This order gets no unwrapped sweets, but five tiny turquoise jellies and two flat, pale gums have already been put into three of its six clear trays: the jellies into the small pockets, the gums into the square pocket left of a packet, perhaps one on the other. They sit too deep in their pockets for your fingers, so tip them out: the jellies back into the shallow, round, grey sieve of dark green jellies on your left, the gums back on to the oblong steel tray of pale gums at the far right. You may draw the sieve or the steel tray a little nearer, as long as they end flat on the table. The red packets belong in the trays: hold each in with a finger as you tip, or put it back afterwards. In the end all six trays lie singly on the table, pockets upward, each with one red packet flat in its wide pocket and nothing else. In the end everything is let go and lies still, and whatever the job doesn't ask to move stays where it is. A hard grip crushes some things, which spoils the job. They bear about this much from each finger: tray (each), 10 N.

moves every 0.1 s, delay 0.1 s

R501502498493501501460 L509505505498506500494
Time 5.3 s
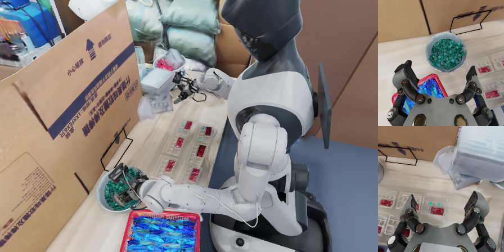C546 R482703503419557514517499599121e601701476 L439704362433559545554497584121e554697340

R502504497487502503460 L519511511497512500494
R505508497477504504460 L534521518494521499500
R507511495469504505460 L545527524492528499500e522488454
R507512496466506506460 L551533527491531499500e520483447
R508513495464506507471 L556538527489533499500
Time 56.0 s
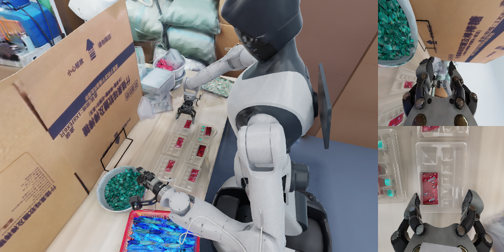C546 R495754498481582445404496528105e572658530 L448709381426508567494400506033e558677300

R501501498499500500511
R501501498500500500511
R501501499500500500507
hold
hold
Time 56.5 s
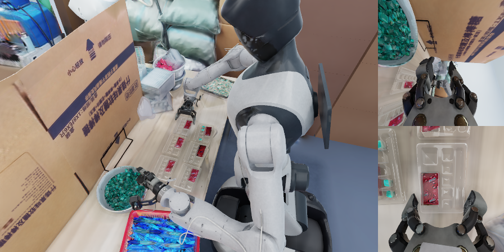C546 R495755497481581445404496528115e572658529 L448709381426508567494400506033e558677300

hold
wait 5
R500490500 L500501500
R500480500 L500502500
R509468494500499500500
R520462489
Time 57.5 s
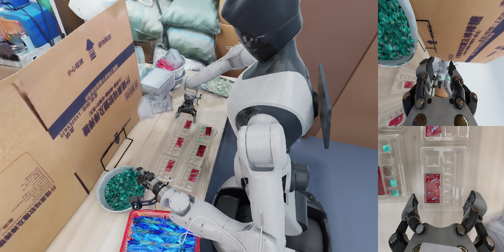C546 R496750497482582445404497528115e574656531 L448709381426508567494400506033e558677300

R539474481499497501500
R551488477499496501500e537480511
R555498476500496499500e534483508
R550498477500497499500
R535498483
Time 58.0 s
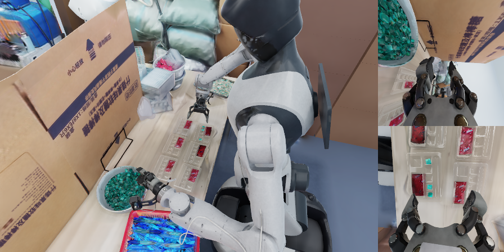C546 R516742486484581444403496523115e590647536 L448710381426508567494400506033e558677300

R526499489500498499500
R512499495
R504499498
hold
hold
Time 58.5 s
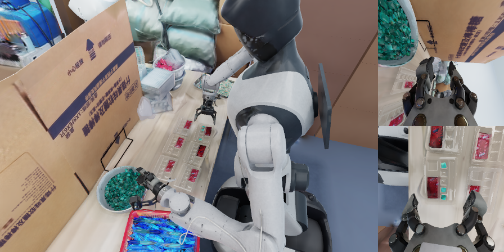C546 R525742482485582444402497521115e596645537 L448710381426508567494400506033e558677300

R501509501500501501500
R502518503500502501500
R505527502
R503530501499501499500
R502526499499501499495
R501521499500500499495
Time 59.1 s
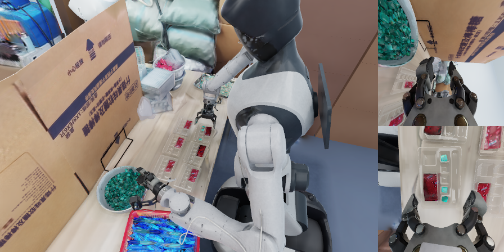C546 R525751484483581444403496524115e593648536 L448710381426508567494400506033e558677300

R500511497500499499495
R500504498500500500495
R500501499500500500495
R501501499500500500495
R500501499500500500495
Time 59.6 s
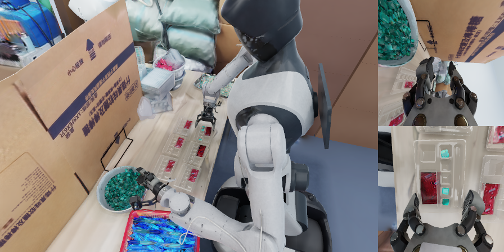C546 R526756484483581444403497524108e591650535 L448710381426508567494400506033e558677300

R500501499500500500495
R500490500500500500508
R500478500
R485465490500502500500 L503502505
R471459481500505501500 L505504510500502500500
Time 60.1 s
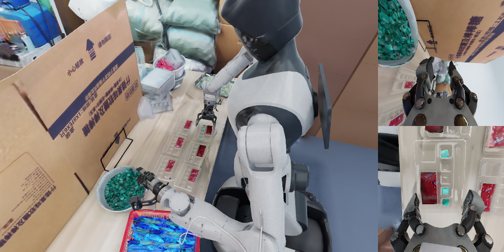C546 R526751483484582445403498525107e592649536 L448710381426508567494400506033e558677300

R455466468499507502500 L508505515501503500500
R446477461499508502500 L509506517501503501500
R443482454499507502500 L513510524501505500500
R443482454499508501500 L515512529500506500500
R444482455499508501500 L517513532501506500500
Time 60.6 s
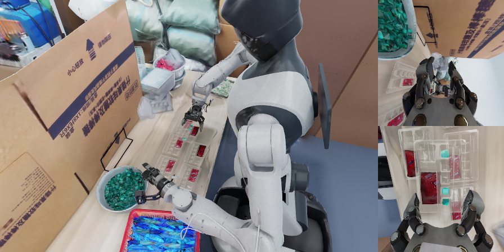C546 R502738468475582448408497540107e580652533 L453714390431507572495400506033e558680303

R443482455500508501500e456522477 L517514533501506500500
R443483455500508501500e456523472 L518514533501506500500
R444483451498508501500 L517513533501506501500e502514519
R450485455498508501500 L516513531501506500500e502513520
R453484459499507501500 L515512529501506500500
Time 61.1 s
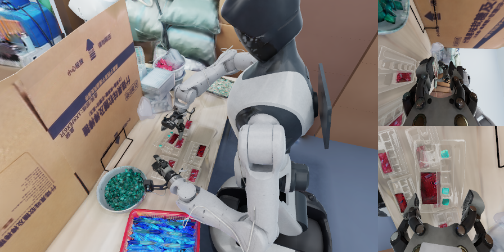C546 R474731448466582454417497555107e558661522 L462721407439506579497400505033e557686311

R464487469499505501500 L512509523501505501500
R473489476499503501500 L509507518500503500500
R487494488 L506506513500502500500
R495496494 L505505511
R498498499 L503503506
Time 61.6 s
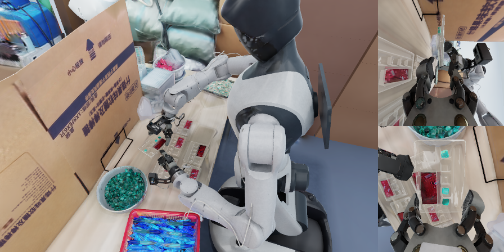C546 R461727438463582456421497561107e546662512 L468725417445505583498400504033e557689316

R498498499 L501500502
R499498498
R499498498
R499498499
hold
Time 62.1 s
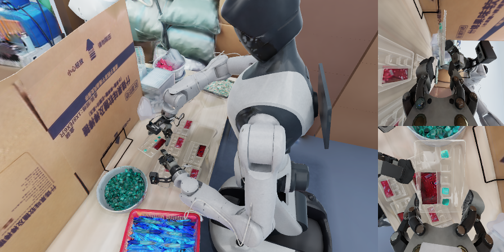C546 R461727437463582456421497561107e546662512 L468725418445505583498400504033e557690317

hold
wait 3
L495501507
L489502515
L485502523
L483502526
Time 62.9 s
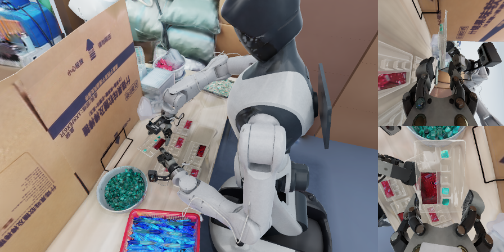C546 R460727437463581456421497561107e546662512 L466725422445505583498400504033e555691320

L485502523500501500495
L487501519500501500495
L494501510500501500495
L499501504500501500495
L501502501500500499495
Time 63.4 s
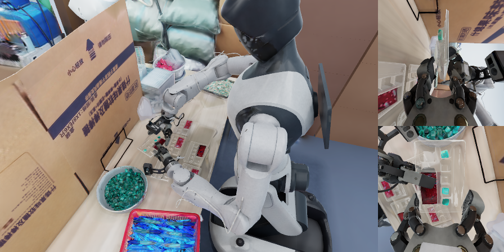C546 R460727437463581456421497561107e546662512 L460726431445504584498400504029e549694328

L501501501500500500495
L501500501500500500495
L501500501500500500495
L500500501500500500495
L500501500500500500495
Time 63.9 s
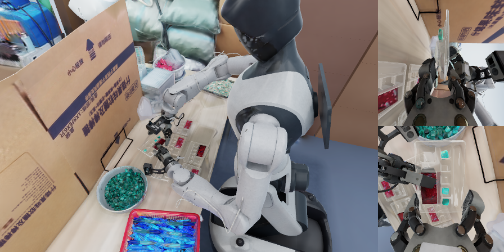C546 R460727437463581456421497561107e546662512 L460726431445505584498400504020e549694328

L500501500500500500495
L500501500500500500495
L500501500500500500495
L500501500500500500495
L500501500500500499508
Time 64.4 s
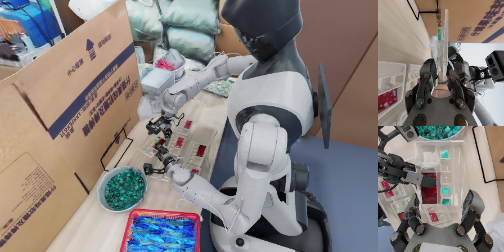C546 R461727437463582456421497561107e546662512 L460726431445504584498400504016e549694328

hold
hold
hold
hold
R500500500500500500514
R500500500500500500510
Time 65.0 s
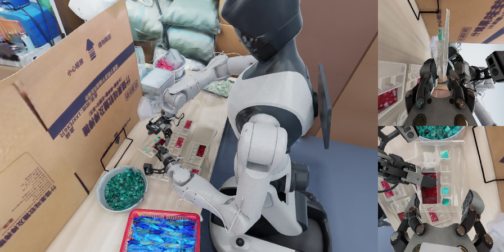C546 R461727437463582456421497561107e546662512 L460726431445505584498400504016e549694328

R500501500500500500505
hold
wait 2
L494500491
L488500483
L475502466495497502500
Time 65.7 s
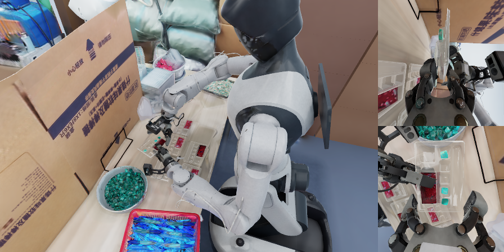C546 R460727437462581456421497561117e546662511 L460726430446504584497400503016e549694328

L468501455491496504500
L467498447482491507500
L469494446474486509500e508489474
L474491448472485511500e511490478
L475491449471485511500
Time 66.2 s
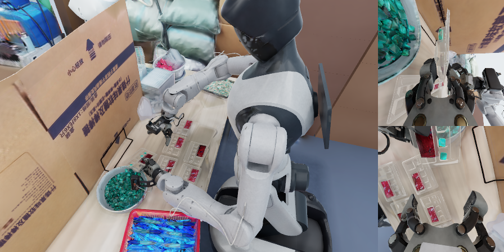C546 R460727437462581456421497561117e546662511 L444727406432522570504406534016e548689317

L475491449470485511500
L475489451471485511500
L478491455473486510500
L480491460476488510500e496500500
L485493472482491507500e497502503
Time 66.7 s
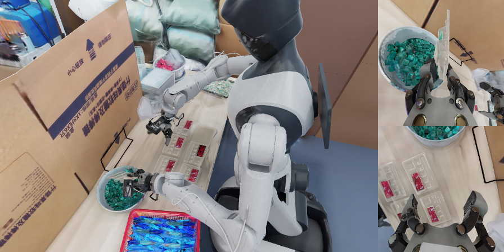C546 R460727437462581456421497561117e546662511 L432724380412535532504438578016e547685310

L489495480489493505500
L494497492495497503500
L498500498
hold
hold
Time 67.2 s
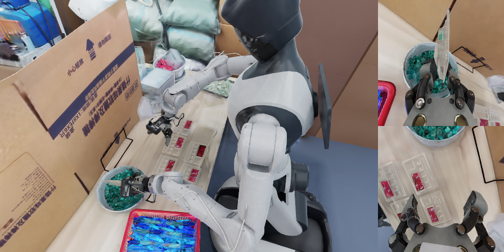C546 R460727437462581456421497561117e546662511 L428722374408533520501450587016e547685311

hold
L499501498494502501500
L499502498489504502500
L499503496481507504500
L498503495474509505500
L498503494470511506500
L497502495468512506500
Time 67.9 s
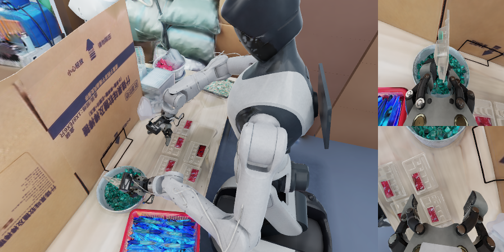C546 R460727437462581456421497561117e546662511 L428723372408533520514480597016e541680306

L497502494468512506500
L497500495468513507500e483483490
L497500495467512507500e485485493
L497501496468512506500
L497501497471511506500
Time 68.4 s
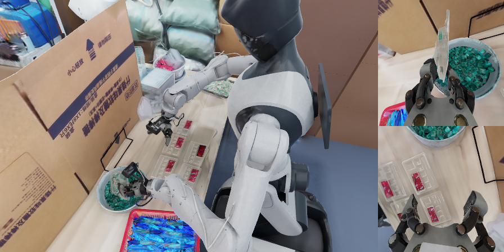C546 R460727437462581456421497561117e546662511 L427724371408534520532534588016e532672301

L497502497473510505500
L498502499481507503500
L498500498488504503500
L499501498494502501500
L500502498
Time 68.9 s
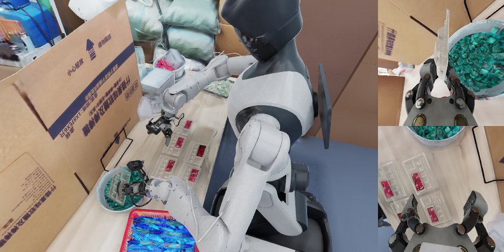C546 R460727437462581456421497561117e546662511 L426725370408534521539569562016e525667300

hold
hold
hold
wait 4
L500499501506498499500
L500498501512496498500
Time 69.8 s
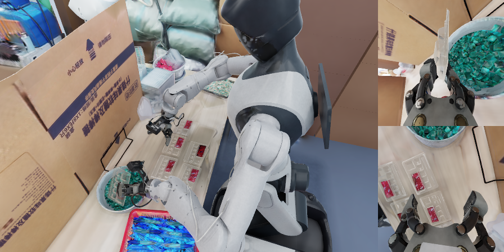C546 R460727437462581456421497561117e546662511 L426725370408535520540568561016e526667300

L501496503521492497500
L503496504528490495500
L504495505532488494500
L503494503534487494500
L503495506535487494500
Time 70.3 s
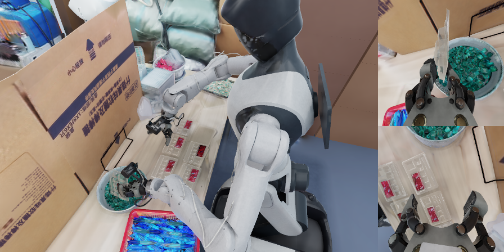C546 R460727437462581456421497561117e546662511 L427724370408534520531530590016e532672301

L503496505534487493500e530527516
L504496508535488493500e531528520
L504496507535487493500
L508498515535492491500
L512499525536498490500
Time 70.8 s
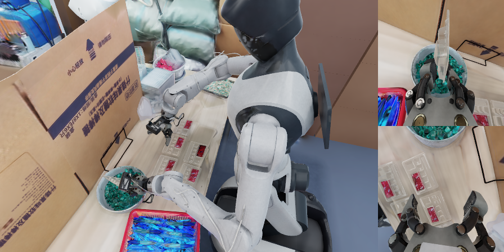C546 R460727437462581456421497561117e546662511 L428722375409535523511466593016e544683308

L517501534534504489500
L521503542532510488500
L524505546532513488500e514512519
L524507546531513489500e511513523
L524509547531513488500
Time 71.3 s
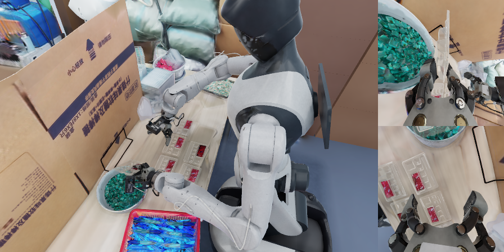C546 R460727437462581456421497561117e546662511 L439723396424529558509416554016e552689316

L523508548531514488500
L524506548527513490500
L525506547522511492500
L525503543514506495500e505509528
L524502538507503496500e511508525
